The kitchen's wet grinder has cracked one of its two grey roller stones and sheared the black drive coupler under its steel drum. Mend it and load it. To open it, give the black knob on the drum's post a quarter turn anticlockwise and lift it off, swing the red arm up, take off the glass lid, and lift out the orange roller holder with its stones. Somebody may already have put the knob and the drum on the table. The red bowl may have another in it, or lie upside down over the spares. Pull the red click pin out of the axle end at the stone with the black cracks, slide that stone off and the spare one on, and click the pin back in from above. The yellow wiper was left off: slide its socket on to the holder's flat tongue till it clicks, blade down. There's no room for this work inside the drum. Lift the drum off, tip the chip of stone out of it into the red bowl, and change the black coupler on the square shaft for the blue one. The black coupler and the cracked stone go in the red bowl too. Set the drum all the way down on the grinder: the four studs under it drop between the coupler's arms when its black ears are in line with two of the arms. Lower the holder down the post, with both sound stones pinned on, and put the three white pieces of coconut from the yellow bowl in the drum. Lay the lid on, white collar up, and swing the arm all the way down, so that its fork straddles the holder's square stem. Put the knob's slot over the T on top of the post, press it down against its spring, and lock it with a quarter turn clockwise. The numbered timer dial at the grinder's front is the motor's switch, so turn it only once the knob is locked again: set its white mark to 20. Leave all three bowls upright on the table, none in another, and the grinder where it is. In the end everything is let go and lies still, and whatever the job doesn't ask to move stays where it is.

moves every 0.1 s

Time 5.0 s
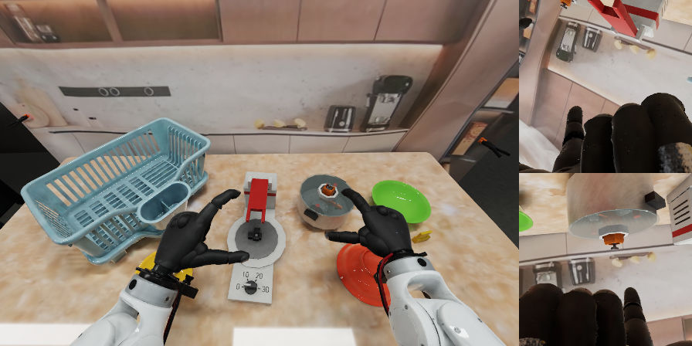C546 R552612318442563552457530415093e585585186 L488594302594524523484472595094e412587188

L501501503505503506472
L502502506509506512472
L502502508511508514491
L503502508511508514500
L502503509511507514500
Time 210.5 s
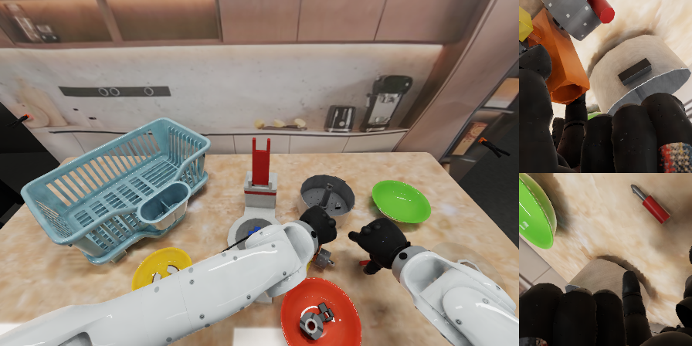C546 R571633307508600506512505401063e604573196 L538632312520597488554499584025e438581249

R505510501498495488500 L499502499
R504510501498497492500 L499502499
R504509500499498494500 L499502499
R503508500499498496500 L499502499
R502509500499498496500 L499502499
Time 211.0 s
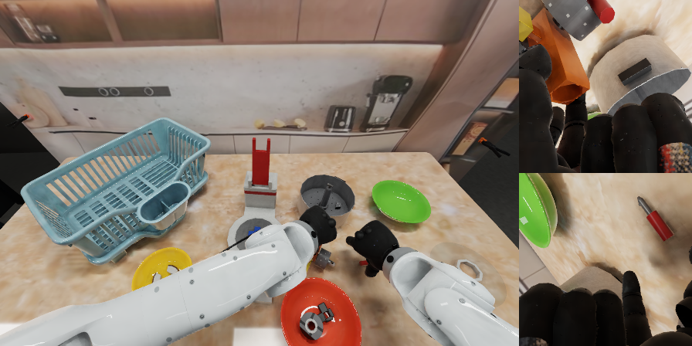C546 R573637308520598504517501402063e604574200 L538632312520597488554499584025e438581249

R502508501500498496500 L499502499
R501508500499499496500 L499502499
R501505500 L499502499
R501502500 L499502499
L499502499
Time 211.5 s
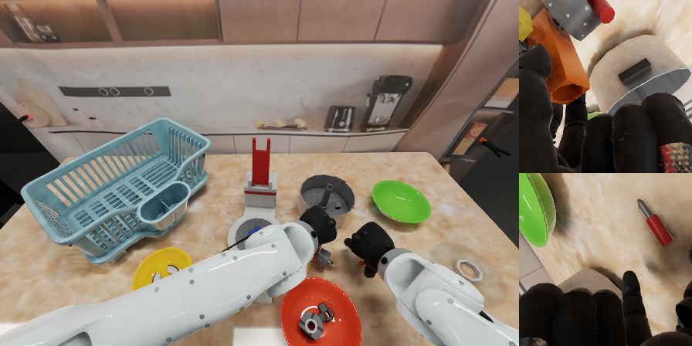C546 R573640308524597504519499402063e603574201 L538632312520597488554499584025e438581249

L499502499
L499502499
L499502499
L499502499
L499502499
L499502499
R500500500500500500460 L499502499
R500500500500500500460 L499502499
R500500500500500500480 L499502499
L499502499
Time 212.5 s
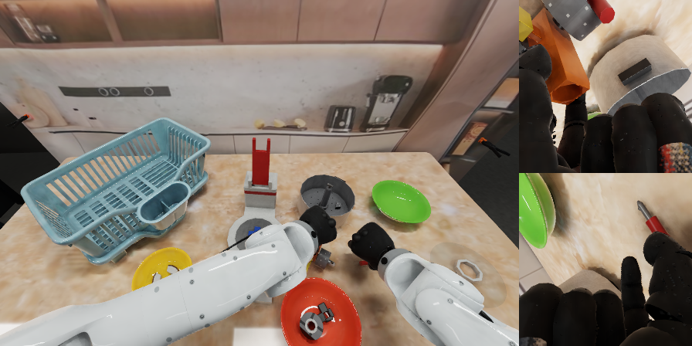C546 R573640308524597504519499402022e603574201 L538632312520597488554499584025e438581249

L499502499
L499502499
L499502499
L499502499
R500503500 L499502499
R499506500 L499502499
R498508499 L499502499
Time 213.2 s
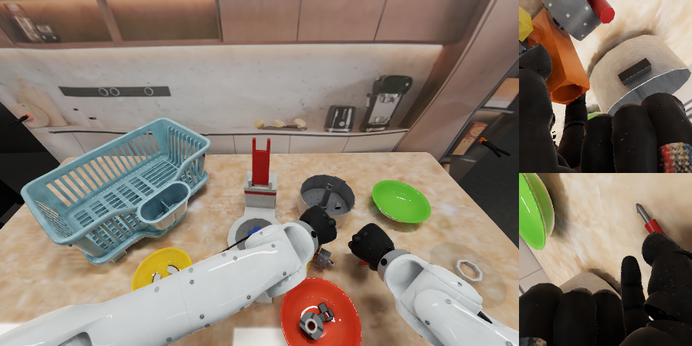C546 R573641308525597504519499402021e603575201 L538632312520597488554499584025e438581249

R498508500500499501500 L499502499
R498507500 L499502499
R499507500 L499502499
R498508500 L499502499
R498508500 L499502499
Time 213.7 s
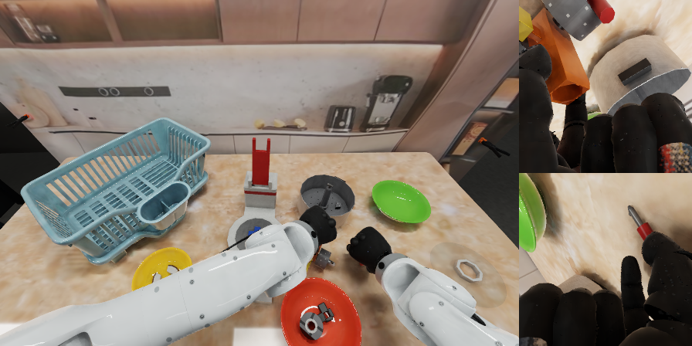C546 R573645308524597504520499402021e602576201 L538632312520597488554499584025e438581249

R497507500 L499502499
R497507501501499501500 L499502499
R498505501 L499502499
R499505500 L499502499
R498505500 L499502499
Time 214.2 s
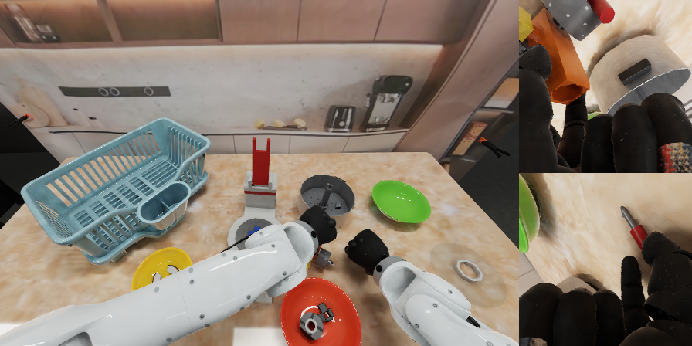C546 R573648308524597505520500402021e601576201 L538632312520597488554499584025e438581249

R498505500 L499502499
R499504500 L499502499
R499503500 L499502499
R498504500 L499502499
R498504501 L499502499
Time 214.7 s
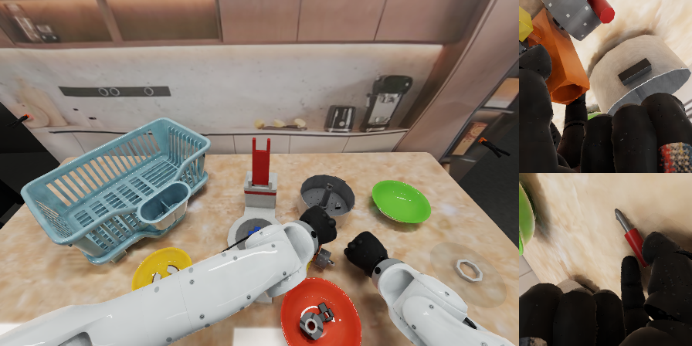C546 R573650308524597505520500402021e600577201 L538632312520597488554499584025e438581249

R498504501 L499502499
R498504501 L499502499
R498504500 L499502499
R499502500 L499502499
R500500500 L499502499
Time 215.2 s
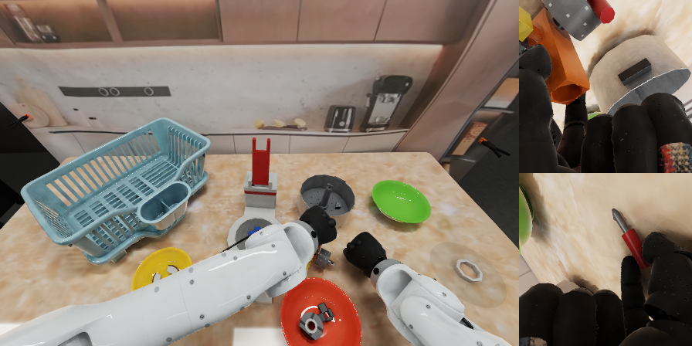C546 R573651308524597505520500402021e600577201 L538632312520597488554499584025e438581249

L499502499
L499502499
L499502499
R500500500500500500481 L499502499
R500500500500500500481 L499502499
R500500500500500500495 L499502499
R500500500500500500495 L499502499
R500500500500500500495 L499502499
L499502499
L499502499
L499502499
L499502499
L499502499
L499502499
L499502499
L499502499
R500485500 L499502499
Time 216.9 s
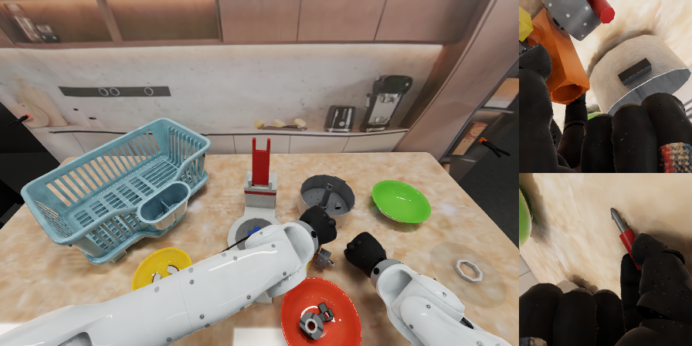C546 R573650308523597505520500402009e600577201 L538632312520597488554499584025e438581249

R500470500 L499502499
R495466500502501507495 L499502499
R491471498502503514495 L499502499
R492482496501504516495 L499502499
R492489497502504517495 L499502499
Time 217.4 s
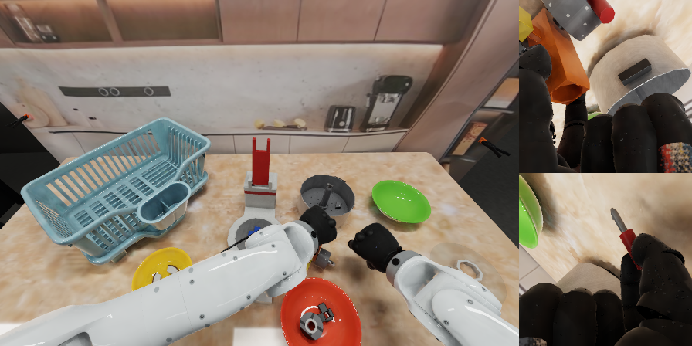C546 R569638306504600505516505401009e603573197 L538632312520597488554499584025e438581249

R492494496501504517495 L499502499
R492496496501504518495 L499502499
R491496496501504518495 L499502499
R492498495500504517495 L499502499
R492497495501504517495 L499502499
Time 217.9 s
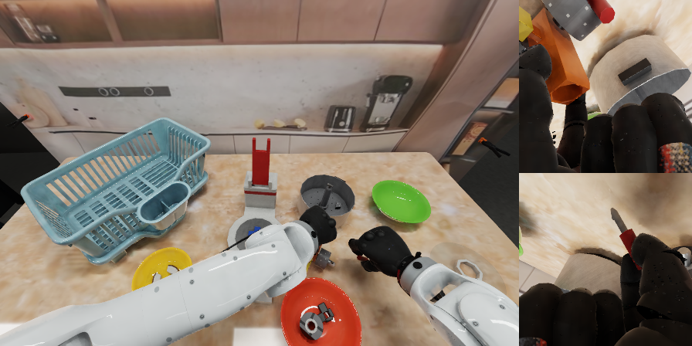C546 R564636305475596507508509401009e602574192 L538632312520597488554499584025e438581249

R492497495501504518495 L499502499
R492497495500504518495 L499502499
R493496495500505518495 L499502499
R493495495501505517495 L499502499
R492496495501504517495 L499502499
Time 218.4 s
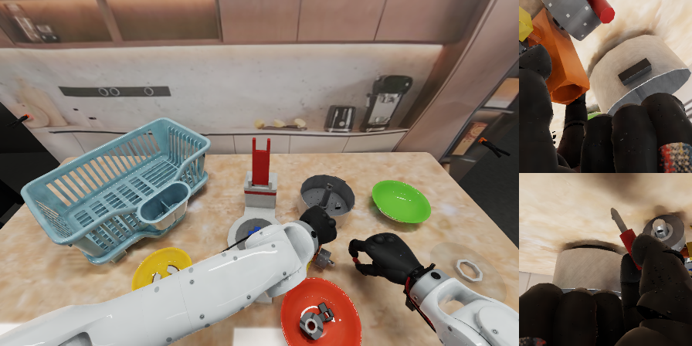C546 R558633302442581512496512401009e598576186 L538632312520597488554499584025e438581249

R491495495500504518495 L499502499
R492495495500505518495 L499502499
R492494495501505518495 L499502499
R492495495501504518495 L499502499
R492495495500504517495 L499502499
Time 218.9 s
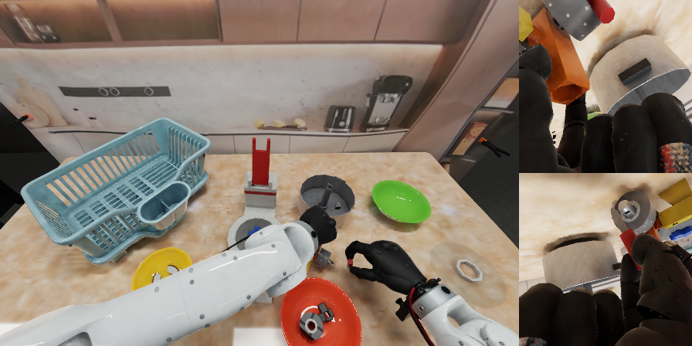C546 R553629300420557518486510402009e593579182 L538632312520597488554499584025e438581249

R491495496500505517495 L499502499
R490498499500503513495 L499502499
R491503501500502508495 L499502499
R491502503501501505495 L499502499
R491501502500501504495 L499502499
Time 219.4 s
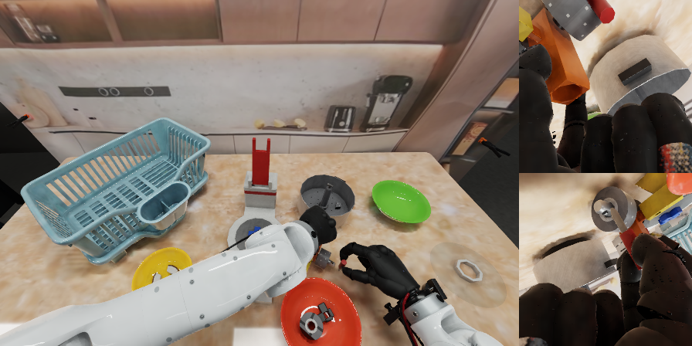C546 R549629300412543521480508402009e588581181 L538632312520597488554499584025e438581249

R492501502500501504495 L499502499
R492501502500501504495 L499502499
R492501502500501504495 L499502499
R494501502500501503495 L499502499
R497501500 L499502499
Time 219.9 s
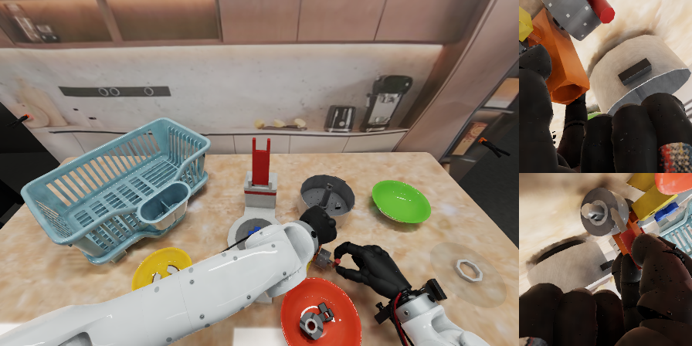C546 R546630301410538523478506403009e586583182 L538632312520597488554499584025e438581249

L499502499
L499502499
L499502499
L499502499
L499502499
L499502499
L499502499
R502500505501500500495 L499502499
R503500509501499499495 L499502499
R502500507 L499502499
R502500506 L499502499
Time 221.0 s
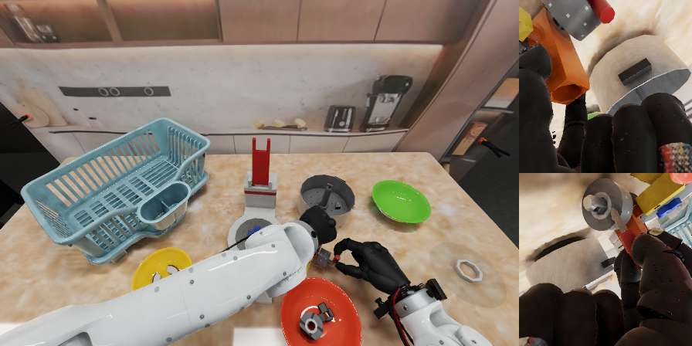C546 R546629303410537523478507403009e585584184 L538632312520597488554499584025e438581249

R503501506501500499495 L499502499
R503501507501500498495 L499502499
R502501505 L499502499
R501503504 L499502499
R502505503 L499502499
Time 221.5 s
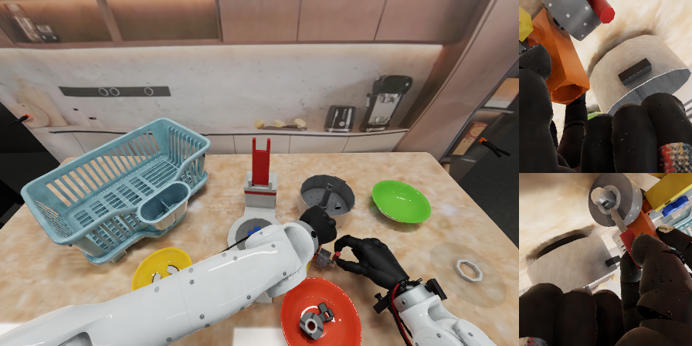C546 R547630305411538523478508403009e585585186 L538632312520597488554499584025e438581249

R501504502 L499502499
L499502499
L499502499
L499502499
L499502499
L499502499
L499502499
L499502499
R500501500 L499502499
R500503500 L499502499
R501504500 L499502499
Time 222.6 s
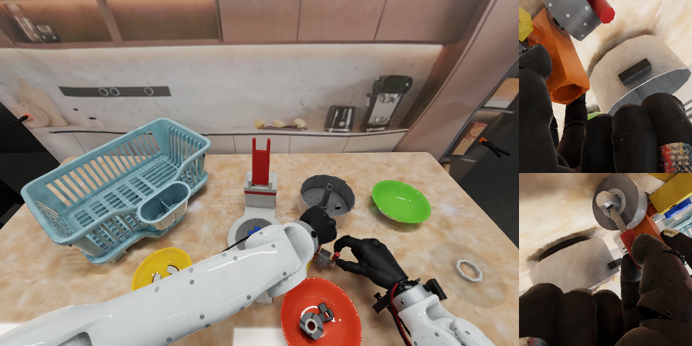C546 R547632306411539523479508403009e585585187 L538632312520597488554499584025e438581249

R501504500 L499502499
R500504500501499500495 L499502499
R500504500 L499502499
R501505501 L499502499
R500505501 L499502499
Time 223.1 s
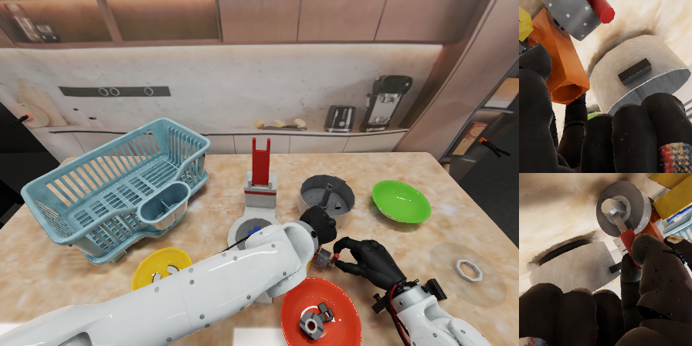C546 R547634306410539522480509403009e585586188 L538632312520597488554499584025e438581249

R500506500 L499502499
R500505500 L499502499
R500505501 L499502499
R500505501 L499502499
R501505500 L499502499
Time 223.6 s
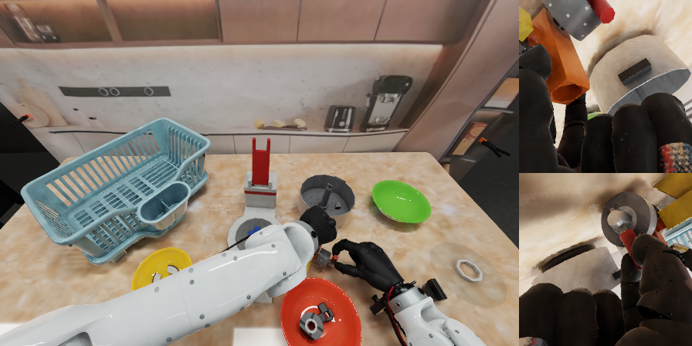C546 R547636306410539522480509403009e584586189 L538632312520597488554499584025e438581249

R501505500 L499502499
R500506500 L499502499
R500506500 L499502499
R500504500 L499502499
R501503500 L499502499
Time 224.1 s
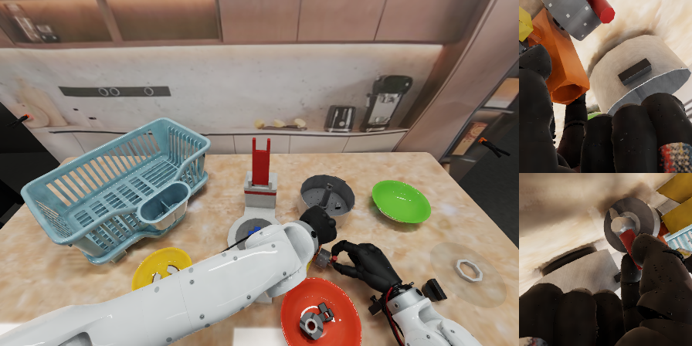C546 R547638306410538523480510403009e584587190 L538632312520597488554499584025e438581249

R500500500 L499502499
L499502499
L499502499
L499502499
L499502499
R500500500500500500529 L499502499
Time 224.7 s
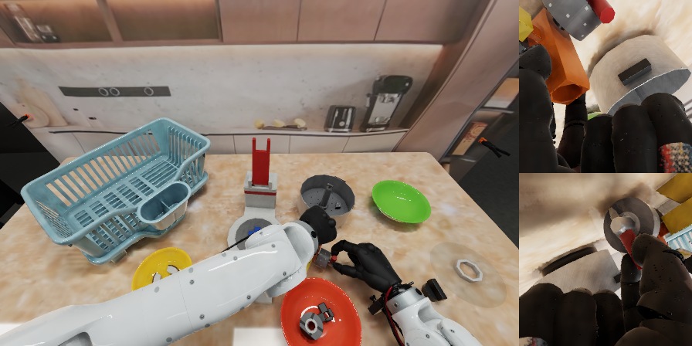C546 R547638306410538522480509403012e584587190 L538632312520597488554499584025e438581249

R500500500500500500529 L499502499
R500500500500500500517 L499502499
L499502499
L499502499
L499502499
L499502499
L499502499
L499502499
R514494497 L499502499
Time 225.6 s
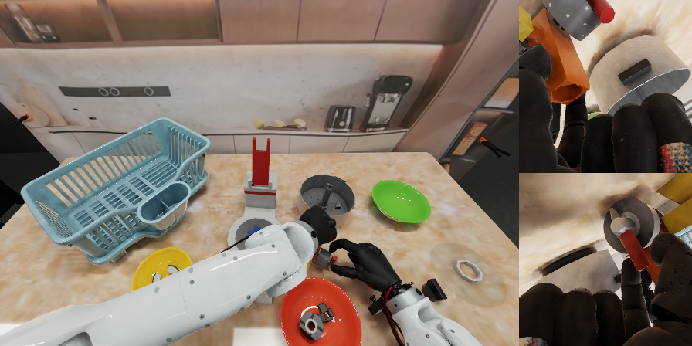C546 R548637306410538522480509403030e584586190 L538632312520597488554499584025e438581249

R527489493 L499502499
R531488493 L499502499
R521488503500499495500 L499487499
R515486512499498490500 L499472499
R512484514500498490500 L502464503
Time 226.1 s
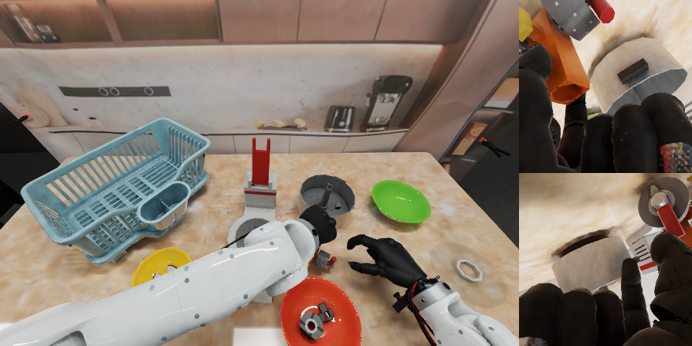C546 R558632306413546520482509402030e591582189 L537628311518597487554502584025e436580250

R504485517500498489500 L494462505502498498490
R498488520499498487500 L481466505502497498490
R495486521500497488500 L478467506502496498490
R494488519500497489500 L476471505502495498490
R495489519499498488500 L473475505502495498490
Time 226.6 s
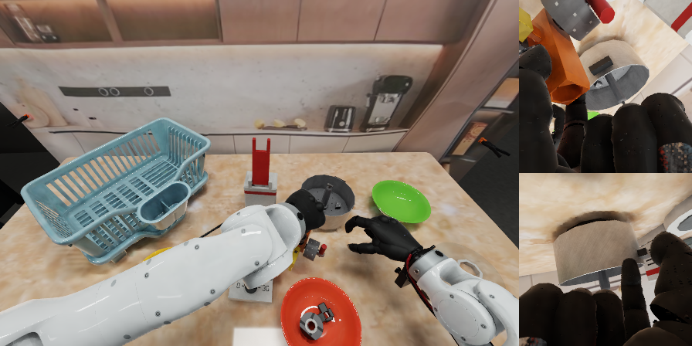C546 R558627315425564516487510401030e594581195 L526616312518598488548501587025e428579250

R494489520499497488500 L469480505501495499490
R496491513500498493500 L482484504501497499490
R497491513500498493500 L482483504502496499490
R497493516499498489500 L474481504502495499490
R495488521500498488500 L468480506502494499490
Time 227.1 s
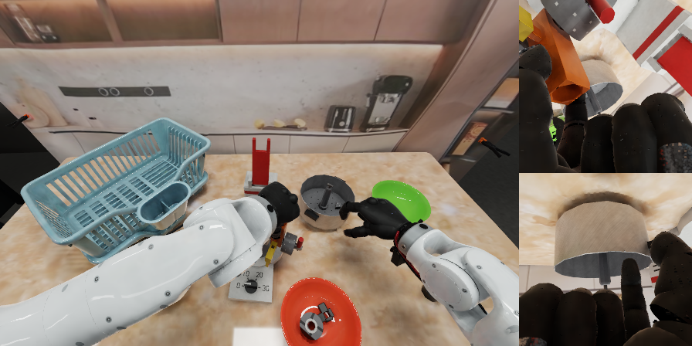C546 R557624323437577512492509401030e595581203 L511611313518598490541502591025e418577247

R496491513500498493500 L482484504502497498490
R497491513500498493500 L482483503502497498490
R498492516499498490500 L474481503502496499490
R496488520499498488500 L467478506502494499490
R498492513500498492500 L482483505502496499490e489498493
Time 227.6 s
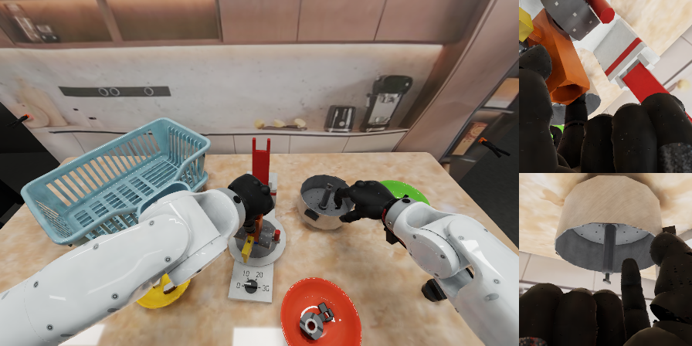C546 R555620330449586509496508400030e595580212 L499606314518598491534502594025e409574244

R498492513500498493500 L482483505502497499490e490498493
R499493516499498490500 L475481503502496499490
R497488520499498488500 L467478506502494499490
R497492513499499493500 L482483504502497499490
R497492513500499493500 L481482504502497499490
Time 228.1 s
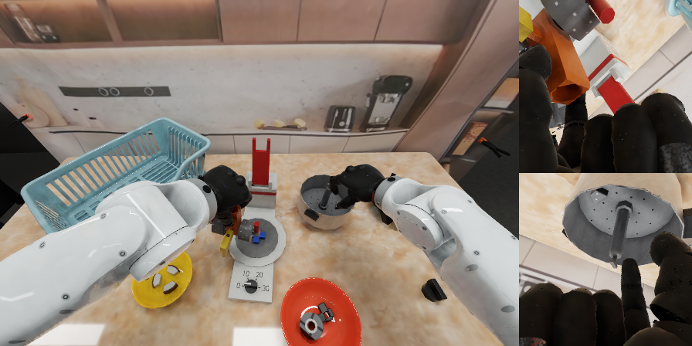C546 R554616338464593506501507400030e594579222 L486600315518598493527502596025e401571240

R499493515499498490500 L474479504502496499490
R497488519499497489500 L468476506503494500490
R499492513499499493500 L481482504503496499490
R498493513499499493500 L482483504502497499490
R499494515499498489500 L475480504502496499490
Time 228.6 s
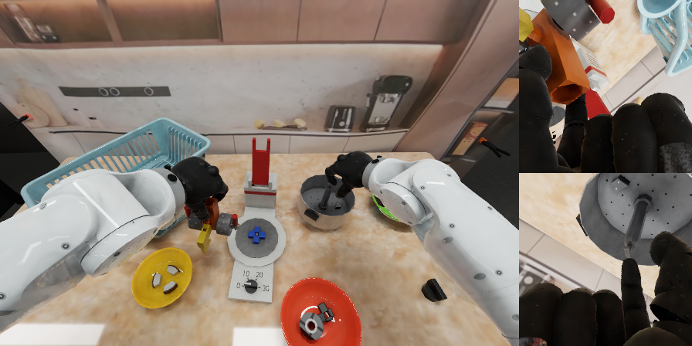C546 R554612345480598503505504400031e592576232 L473593315518598495520502598025e394567236

R497490518499498489500 L470477506503495500490
R498493513499499493500 L481482504502497500490
R498499510500499495500 L485484503502497500490
R500505508499499495500 L485485503502497499490
R499506507499499495500 L485485504503497499490
